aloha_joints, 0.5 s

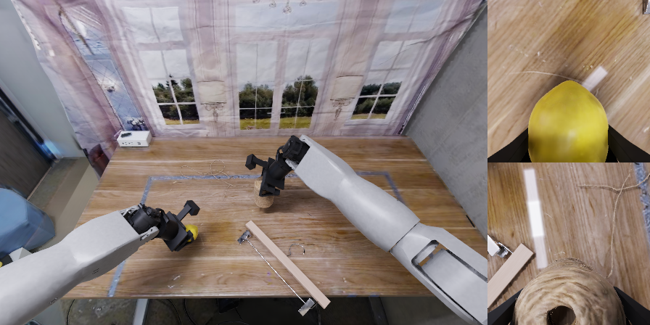R joints -43 -22 51 72 12 -39 66, 665 -9 147, 8 41 -91, 99 -17 1, 66. L joints 29 60 -60 -100 45 46 13, 515 246 80, 27 -31 -91, -74 -68 1, 52. Torso joints -100. Base. Camera 157 59 814, 68 0 -73, 0 -100 0
[0.499, 1.040, -1.044, -1.745, 0.781, 0.795, 0.231, 0.58, -0.743, -0.389, 0.896, 1.264, 0.215, -0.684, 1.152, 0.74, -0.100, 0.000, 0.000, 0.000]

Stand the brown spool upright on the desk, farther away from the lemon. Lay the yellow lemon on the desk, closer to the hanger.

[0.625, 0.914, -1.120, -1.640, 0.721, 0.826, 0.289, 0.46, -0.684, -0.508, 0.824, 1.339, 0.213, -0.626, 1.198, 0.64, -0.100, 0.000, 0.000, 0.000]
